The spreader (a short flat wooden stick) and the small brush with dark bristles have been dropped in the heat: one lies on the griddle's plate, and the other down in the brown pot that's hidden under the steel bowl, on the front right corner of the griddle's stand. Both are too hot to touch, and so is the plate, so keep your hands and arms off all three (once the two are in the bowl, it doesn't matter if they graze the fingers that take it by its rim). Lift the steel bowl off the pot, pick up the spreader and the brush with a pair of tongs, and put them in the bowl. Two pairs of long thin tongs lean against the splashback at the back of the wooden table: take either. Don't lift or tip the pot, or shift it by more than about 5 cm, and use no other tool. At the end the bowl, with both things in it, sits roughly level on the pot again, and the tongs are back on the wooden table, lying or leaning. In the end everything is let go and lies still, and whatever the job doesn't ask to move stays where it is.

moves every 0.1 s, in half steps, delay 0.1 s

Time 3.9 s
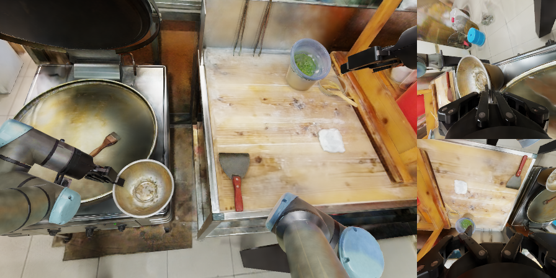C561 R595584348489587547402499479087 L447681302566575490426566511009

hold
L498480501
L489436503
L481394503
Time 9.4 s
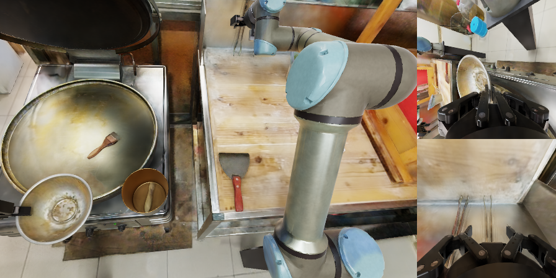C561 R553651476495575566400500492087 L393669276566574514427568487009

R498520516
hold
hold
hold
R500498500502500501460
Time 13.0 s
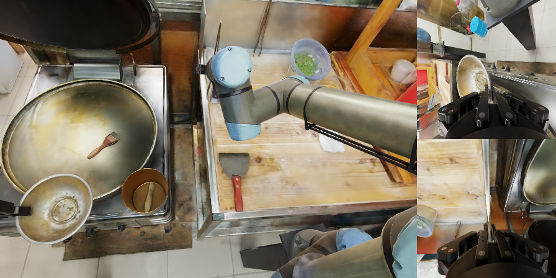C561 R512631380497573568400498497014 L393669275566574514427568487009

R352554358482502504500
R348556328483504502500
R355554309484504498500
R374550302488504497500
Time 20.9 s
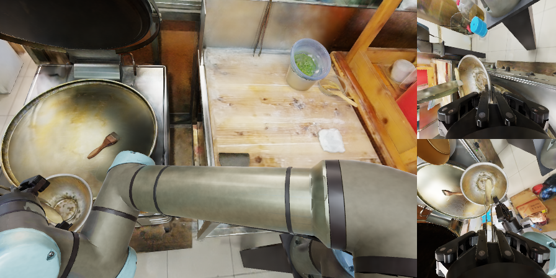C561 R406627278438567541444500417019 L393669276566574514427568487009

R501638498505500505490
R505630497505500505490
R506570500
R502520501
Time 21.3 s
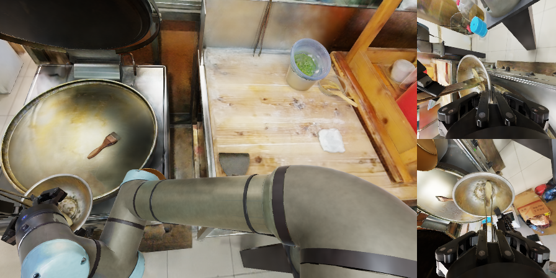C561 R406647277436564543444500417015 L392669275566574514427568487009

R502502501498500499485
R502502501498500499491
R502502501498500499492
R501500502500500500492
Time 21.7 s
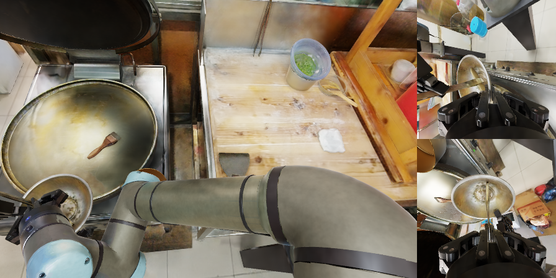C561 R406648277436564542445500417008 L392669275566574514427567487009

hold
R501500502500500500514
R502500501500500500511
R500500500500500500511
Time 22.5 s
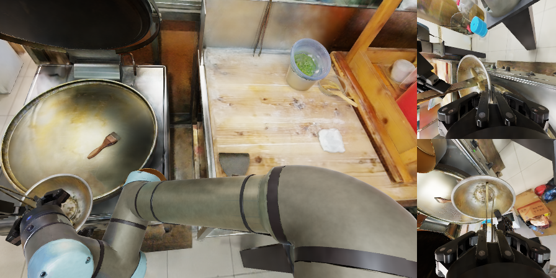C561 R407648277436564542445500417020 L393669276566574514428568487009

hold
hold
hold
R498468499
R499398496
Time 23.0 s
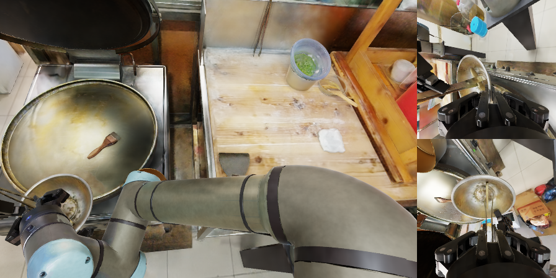C561 R407647277436564542445500417020 L393669276566574514427568487009

R506332493
R511338491
R510412494
R503476497
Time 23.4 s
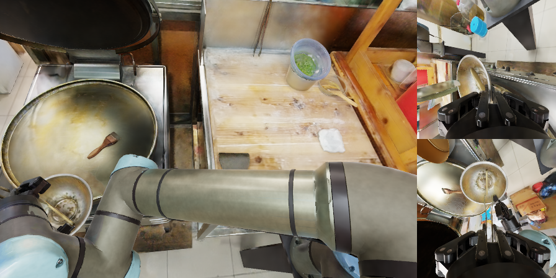C561 R408622276436564542445500417020 L393669276566574514427568487009

hold
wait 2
R501504519498508499500
R502514569495528496500
R509524635491554494500
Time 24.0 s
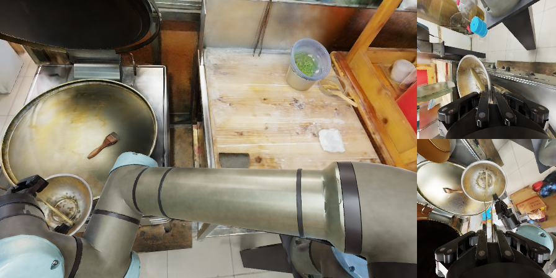C561 R408622280439565545440499420020 L393669276566574514427568487009

R519530681490574491500
R531526691494578492500
R535518667497568495500
R529510614501546498500
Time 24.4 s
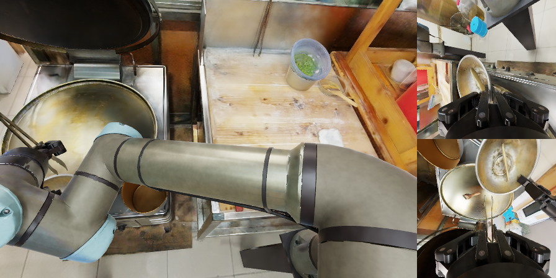C561 R412627312467569564411500455020 L393669276566574514427568487009

R517504552500522500500
R505504514500506500500
hold
hold
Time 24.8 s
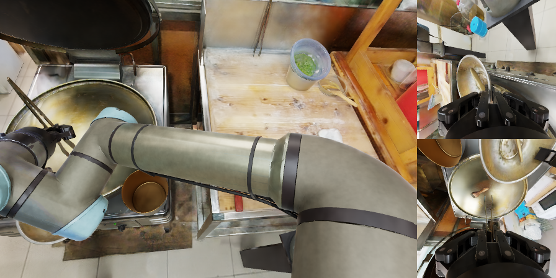C561 R414627319474569567407500464020 L393669276566574514427568487009

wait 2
R499504502499502498500
R496510507498506499500
R489518516496514499500
R484526522494520500500
R479534530492528498500
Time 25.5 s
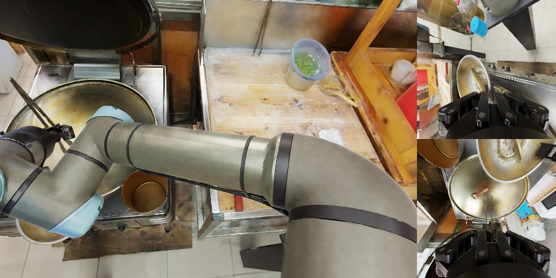C561 R413630321479571567404499470020 L393669276566574514427568487009

R480542534490532497500
R482546536492538498500
R484550537492542498500
R488552538497546497500
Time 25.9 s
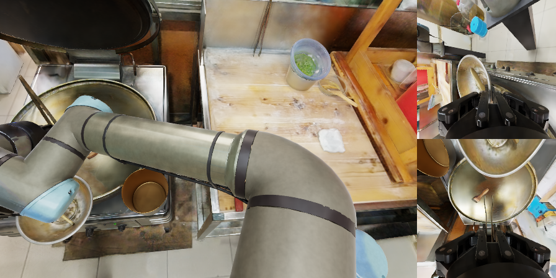C561 R409638327495575566400500493020 L393669275566574514427568487009

R493554540499546498500
R500552539501546496500
R505550536503546497500
R509546534507546496500
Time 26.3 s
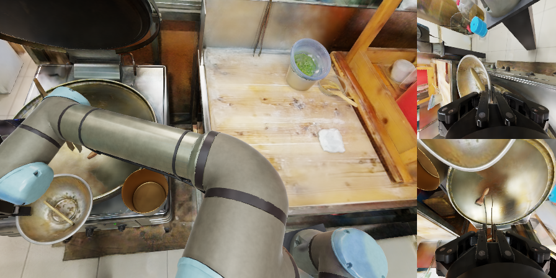C561 R409648334516575564403502522020 L393669275566574514427568487009

R517544529509542496500
R520540526512538495500
R523536523512534495500
R522532518514530495500
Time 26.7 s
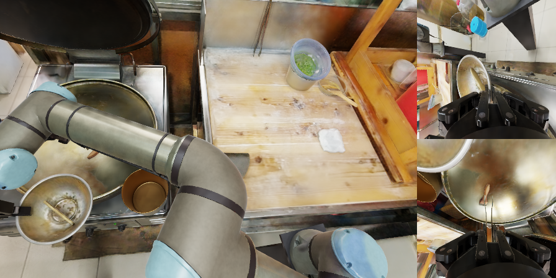C561 R412655339535570563411502546020 L393669275566574514427568487009

R522526516511526497500
R520520512511520497500
R516514511507516498500
R511508505505508497500
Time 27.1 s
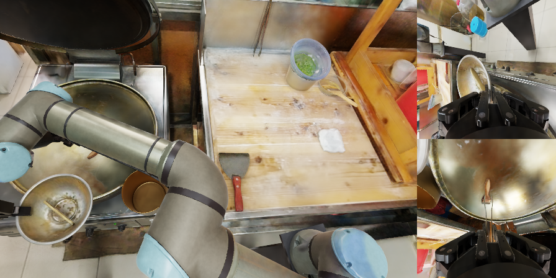C561 R416660341545565562419501558020 L393669275566574514427568487009

R503502503
hold
hold
hold
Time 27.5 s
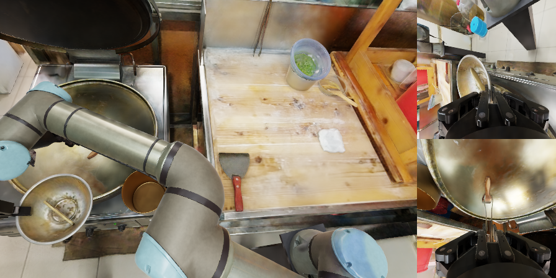C561 R416660342546564562420500560020 L393669275566574514427568487009

hold
R507514504495502505500
R519544515484506512500
R532568525474508520500
R531556525478508519500
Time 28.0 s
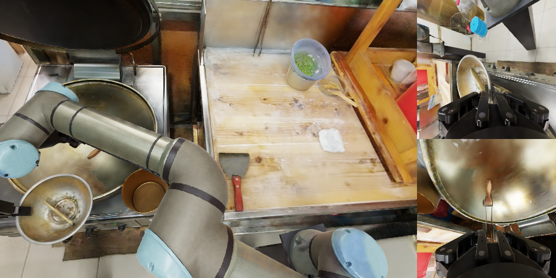C561 R419668344544572555421501562020 L393669275566574514427568487009

R517526513489504511500
R505502504
hold
R500496500
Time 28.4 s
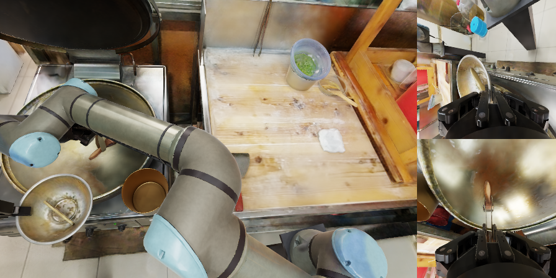C561 R421671345541576550422500563020 L393669275566574514427568487009

R499496502
R499496502
hold
hold
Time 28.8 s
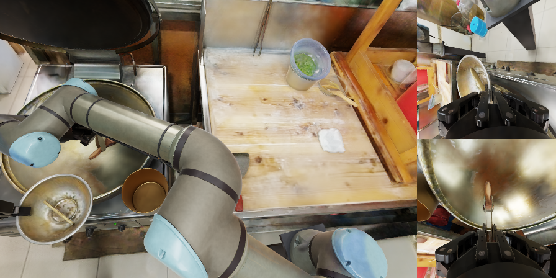C561 R421671346541576550422500563020 L393669275566574514427568487009

hold
R500498500500500500480
R500498500500500500480
R500498500500500500481
hold
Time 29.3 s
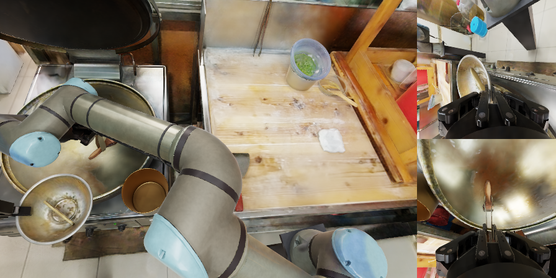C561 R421671346541576550422500563018 L393669275566574514427568487009

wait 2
R498496499499498502490
R494492498498494501490
R488486497497486503490
R481478495495478503490
R478470490496472505490
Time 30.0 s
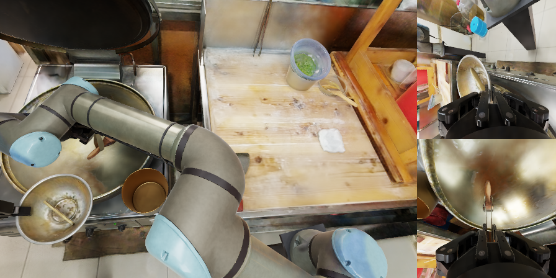C561 R420668346536578552418500557018 L393669275566574514427568487009

R473460484496466505490
R474454482499462504490
R472446480499458504490
R475442477501454504490
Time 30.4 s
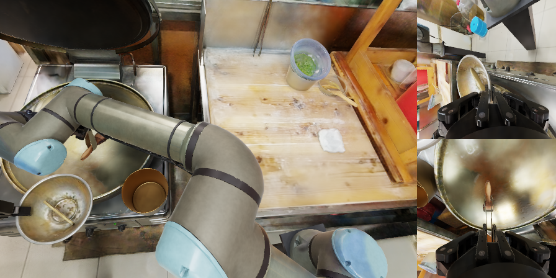C561 R415660343521579557407498537018 L393669275566574514427568487009

R480436474503452503490
R483430471506450502490
R488426468510450503490
R494426467512452501490
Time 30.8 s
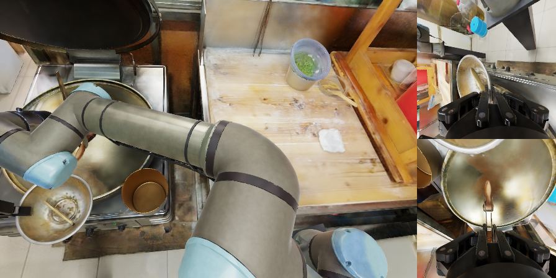C561 R411647339501578563400495507018 L393669275566574514427568487009

R501426465515454500490
R505428466515456498490
R509432465516460500490
R513438468516464500490
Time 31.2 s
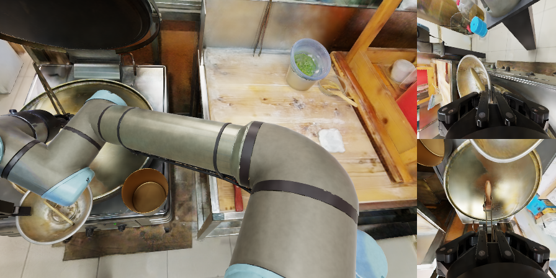C561 R412634333482571568402496478018 L393669275566574514427568487009

R515448469517470498490
R514456473515476498490
R510468478511482499490
R508480488506490500490
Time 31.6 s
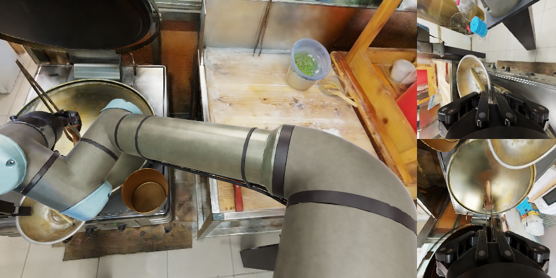C561 R415625329471565570407499463018 L393669275566574514427568487009

R502494492
hold
hold
hold
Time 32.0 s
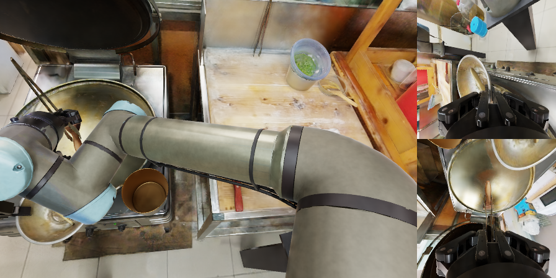C561 R415624328470564571408500461018 L393669275566574514427568487009

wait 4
R497506474498490499490
R488512408496466499490
R484516322496436499490
R493510266500418500490
R507506270503420503490
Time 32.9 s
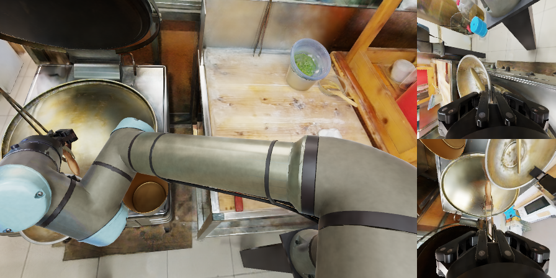C561 R413627301450566556425500434018 L393669275566574514427568487009

R514498334503442503490
R510496420501472502490
R503494480500492500490
R500496500
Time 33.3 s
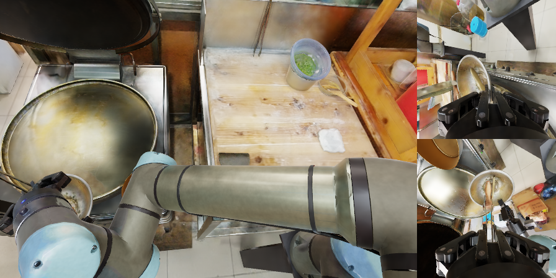C561 R415627281436564543444500417018 L393669275566574514427568487009

R500496500
R499494502
R499494502
R499496502
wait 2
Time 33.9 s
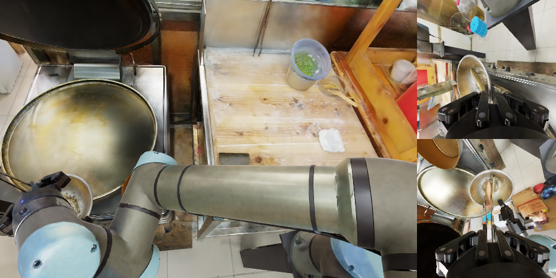C561 R415627281436564542445500417018 L393669276566574514427568487009

hold
R498524499502500501490
R500582500503500503490
R505634497505500505490
R510630492
R508570494
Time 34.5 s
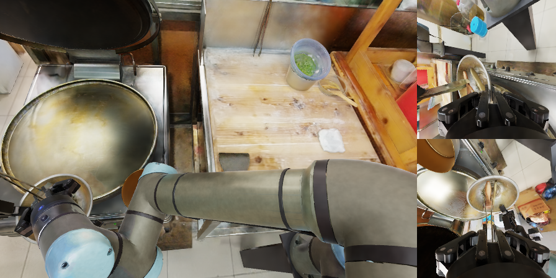C561 R415644281434561544444500417017 L392669275566574514427567487009

R503526497500500500483
R501510498500500500484
R501508498500500500485
R503508497
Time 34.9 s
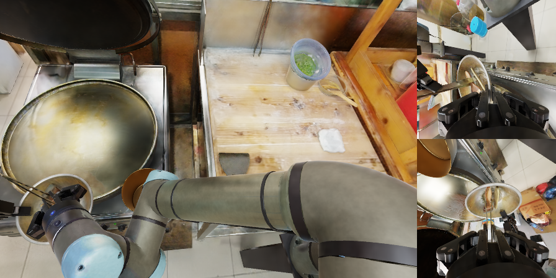C561 R416646280434561544444500417015 L392669275566574514427567487009

R503508497
R503508497
R501506498
R501504498
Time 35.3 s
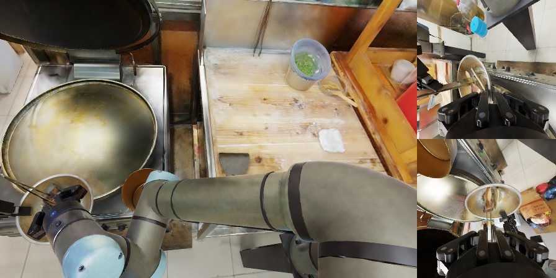C561 R416646280434561544444500417015 L393669275566574514427568487009

hold
hold
hold
R500502500501500498514
hold
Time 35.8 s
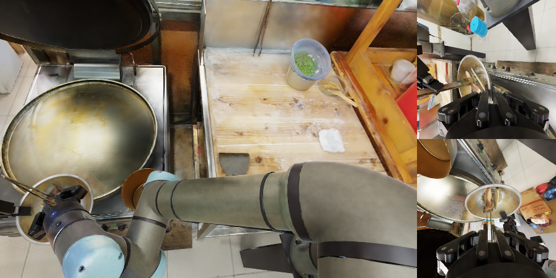C561 R416647280434561544444500417015 L393669275566574514427568487009

hold
R498494501499500502496
R498494501499500502491
R499496502499500502491
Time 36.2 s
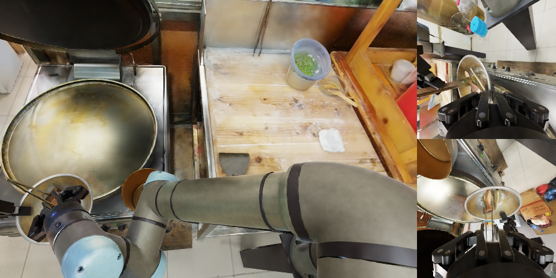C561 R416647280434562544445500417020 L393669276566574514428568487009

R501496502
hold
hold
hold
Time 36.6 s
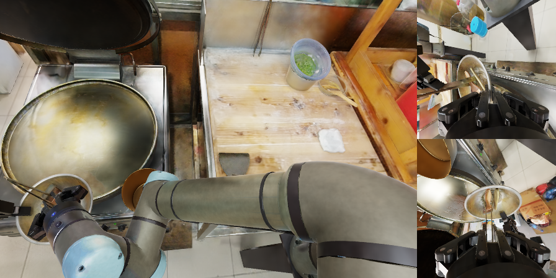C561 R416647280434561544445500417019 L393669275566574514427568487009

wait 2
R498460499
R501384498
R502350499
R503398497
R501470498
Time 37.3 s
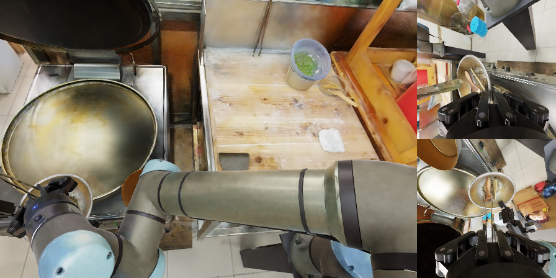C561 R417627280434561544444500417019 L393669275566574514427568487009

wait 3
R504500516500502500500
R524500565501506498500
R554500635499514498500
R593498699499520496500
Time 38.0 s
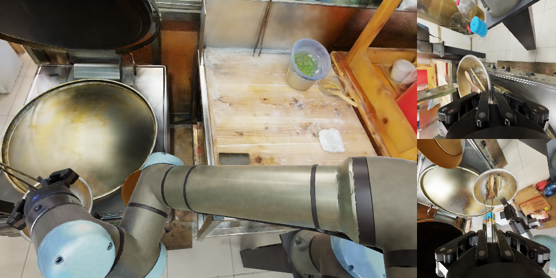C561 R420627290437562546441500419019 L393669275566574514427568487009

R628498738497526495500
R665500754497530495500
R693502750495534496500
R632502654497522497500
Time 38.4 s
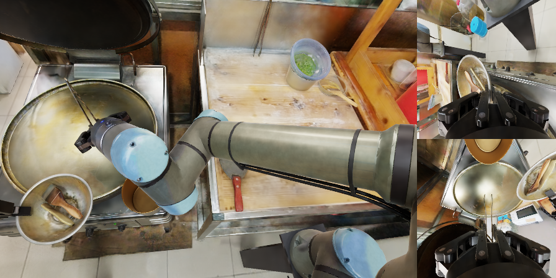C561 R448628335448565555428500431019 L393669275566574514427568487009

R640500640499520498500
R660504635499522498500
R715504669496530499500
R688502624496524499500
